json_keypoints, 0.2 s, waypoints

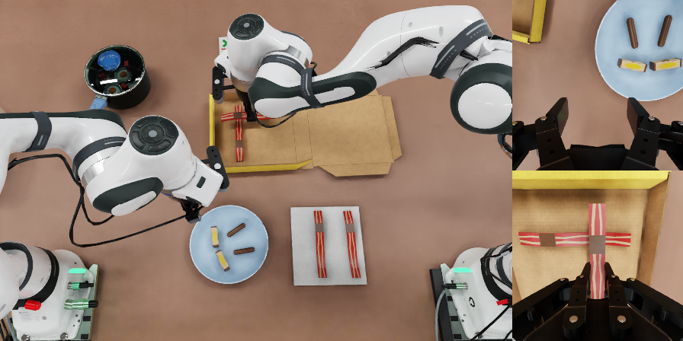R 443 41 52, 0 0 -100, 100 4 0, 19. L 159 176 153, 0 0 -100, -95 -31 0, 65. Camera -108 16 1032, 36 1 -93, 0 -100 -1
{"right": {"points": [442.8, 41.4, 171.7, 423.2, 40.3, 51.7, 462.5, 41.9, 51.7]}, "left": {"points": [158.6, 175.9, 272.6, 118.4, 163.2, 152.5, 199.6, 189.6, 152.8]}}

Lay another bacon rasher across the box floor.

{"right": {"points": [442.4, 40.3, 164.4, 432.0, 39.7, 44.4, 452.3, 40.7, 44.3]}, "left": {"points": [158.9, 176.0, 272.8, 118.9, 163.3, 152.6, 199.5, 189.6, 152.9]}}
